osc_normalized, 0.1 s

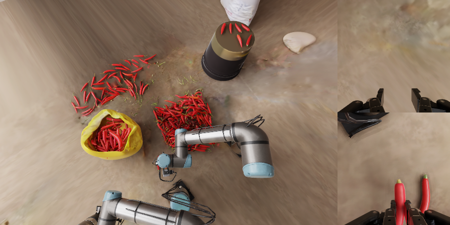R 244 229 52, 0 0 -100, 50 86 0, 16. L 220 689 217, 0 0 -100, -76 65 0, 49. Camera 200 232 1328, 24 -19 -95, -61 -79 0

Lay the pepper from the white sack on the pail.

[0.008, -0.018, 0.020, 0.000, 0.000, 0.000, 0.62, 0.000, 0.000, 0.000, 0.000, 0.000, 0.000, -0.13]
